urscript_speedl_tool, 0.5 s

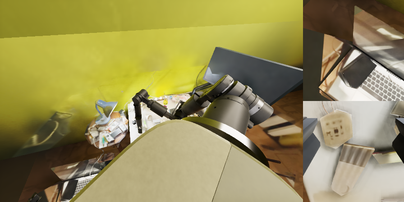R -92 800 443, 0 100 -3, -12 3 99, 56. L -674 778 -7, -56 68 48, 66 0 75, 78. Base. Head -49 46. Camera 876, 0 72 70, 100 0 0

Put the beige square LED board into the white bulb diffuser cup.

speedl(in_tool([-0.013, -0.054, 0.015, -0.03, -0.01, -0.13]), a=5) # right
rq_move(67) # right
speedl(in_tool([0.000, 0.000, 0.000, 0.00, 0.00, 0.00]), a=5) # left
rq_move(0) # left
set_base([0.000, 0.000, 0.000])
set_head([0.00, 0.00])
